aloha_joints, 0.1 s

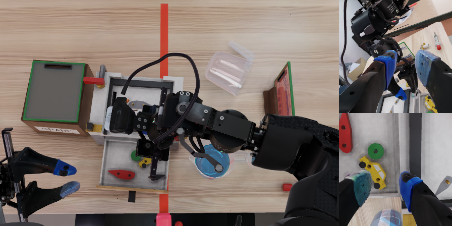R joints 48 24 -77 100 51 10 -70, 219 37 145, 3 36 -93, 99 -14 -2, 27. L joints -17 -99 69 111 -6 0 -76, 120 127 324, 6 -100 1, -82 -5 -56, 20. Camera 44 -13 896, 29 0 -96, -1 -100 0
[-0.301, -1.724, 1.212, 1.944, -0.105, 0.006, -1.324, 0.21, 0.835, 0.424, -1.345, 1.752, 0.892, 0.180, -1.213, 0.28]

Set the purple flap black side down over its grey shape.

[-0.301, -1.724, 1.212, 1.944, -0.105, 0.006, -1.324, 0.21, 0.723, 0.540, -1.305, 1.859, 0.809, 0.362, -1.172, 0.28]
